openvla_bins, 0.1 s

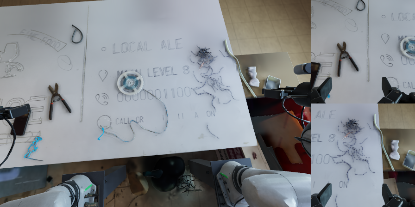R 456 -51 583, -4 -18 98, 100 -7 2, 89. L -500 15 544, -5 -24 97, 100 -9 3, 89. Camera 930, 0 -29 -96

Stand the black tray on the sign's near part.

131 126 129 127 130 125 254 128 128 128 128 128 128 255
